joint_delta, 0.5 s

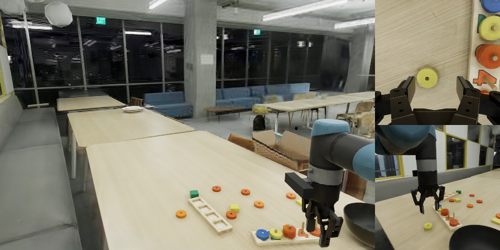R joints -212 -99 139 -130 -90 -82, 354 -65 77, 0 0 -100, 77 -64 -1, 52. Camera 188 569 509, 70 -68 -23, -70 -71 -1

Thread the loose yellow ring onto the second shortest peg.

R481481540478500481499
